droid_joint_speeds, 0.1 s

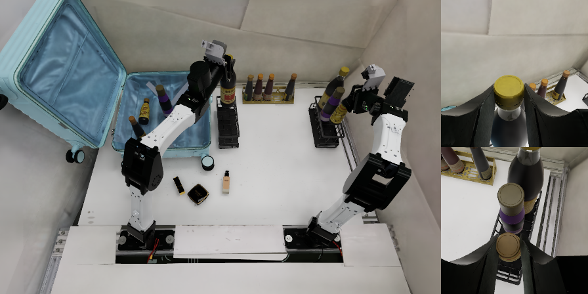R joints -30 99 89 -24 -38 -22, 458 -459 245, 87 21 -44, 23 -97 -1, 25. L joints -30 116 105 19 -1 -1, 552 -3 362, 87 -47 14, -47 -88 1, 32. Camera -151 26 953, 50 0 -87, -1 -100 -1

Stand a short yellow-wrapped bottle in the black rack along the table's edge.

[-0.01, -0.04, -0.44, 0.41, 0.00, 0.00, 1.00, 0.01, 0.03, -0.34, 0.43, 0.00, 0.03, 0.77]
